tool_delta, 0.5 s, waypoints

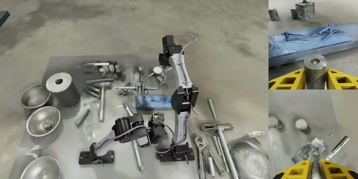R 199 708 700, 7 85 52, 99 0 -13, 12. L 151 912 423, 27 18 94, 96 2 -28, 24. Camera 958, -1 82 57, 100 1 0

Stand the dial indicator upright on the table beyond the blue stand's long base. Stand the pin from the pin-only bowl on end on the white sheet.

R481499531500500500488 L486500500500500500488
